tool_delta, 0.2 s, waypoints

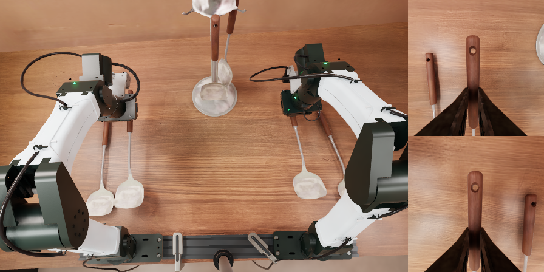R 238 730 333, -1 99 13, 100 -1 8, 16. L -244 680 313, 5 96 29, 100 -6 2, 16. Camera 786, -4 94 33, 100 4 0

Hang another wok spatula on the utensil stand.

R517494440508519488484 L523514442487518518484
